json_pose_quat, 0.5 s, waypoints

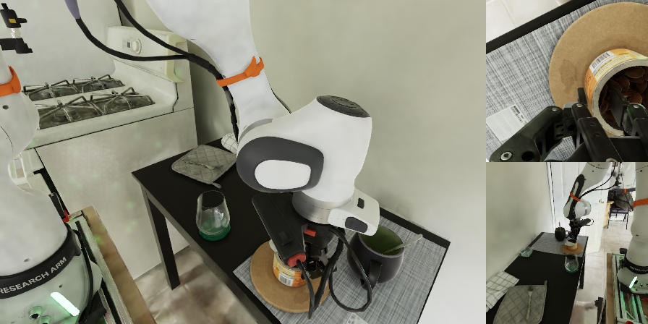R 387 -288 74, 0 0 -100, 41 91 0, 30. Camera 94 -430 518, 56 63 -53, 75 -66 1
{"arm": {"position": [0.387, -0.288, 0.074], "rotation": [0.001, 0.210, 0.978, 0.002], "gripper": 0.030}}

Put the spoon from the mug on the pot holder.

{"arm": {"position": [0.430, -0.325, 0.162], "rotation": [0.017, 0.340, 0.940, -0.017]}}
